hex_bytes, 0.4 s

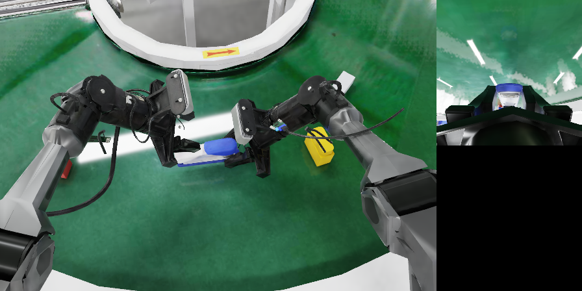R 23 785 408, -70 70 -11, 15 -1 -99, 35. L -53 712 415, 63 75 19, -18 -9 98, 52. Camera 829, 0 88 47, 100 0 0

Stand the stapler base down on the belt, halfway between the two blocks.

800800800800800800FFF7FD8007FE7FE7F080063C
